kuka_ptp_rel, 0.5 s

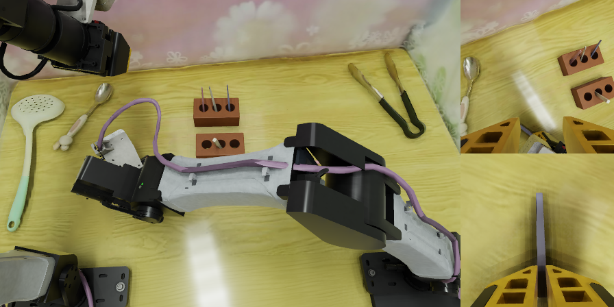R joints 75 138 103 -24 26 36, 211 219 16, 54 33 -78, 53 -85 0, 6. L joints -14 79 81 -63 10 1, 311 204 243, 42 -28 -86, -32 -94 14, 32. Camera -44 45 634, 43 -4 -90, -5 -100 2

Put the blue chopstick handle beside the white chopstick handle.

R: PTP_REL {A1 -5.17, A2 -22.77, A3 -14.72, A4 -13.25, A5 -26.15, A6 15.40}
R: GRIP(0.0)
L: GRIP(32.5)
